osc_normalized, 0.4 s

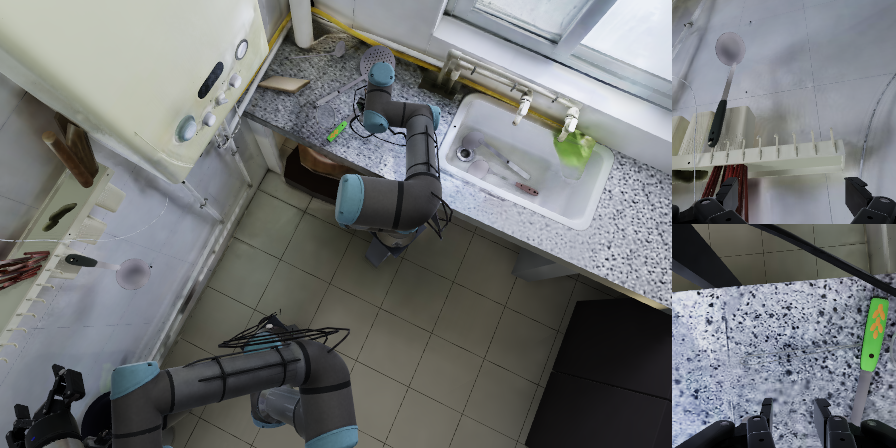R 324 -503 296, 0 0 -100, 97 25 0, 38. L 223 561 893, 82 7 -57, -9 100 0, 88. Camera -74 72 1764, 15 -14 -98, -70 -72 0

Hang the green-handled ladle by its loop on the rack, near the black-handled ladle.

[0.271, 0.200, -0.223, 0.001, 0.002, -0.122, 0.13, 0.000, 0.000, 0.000, 0.000, 0.000, 0.000, -1.00]
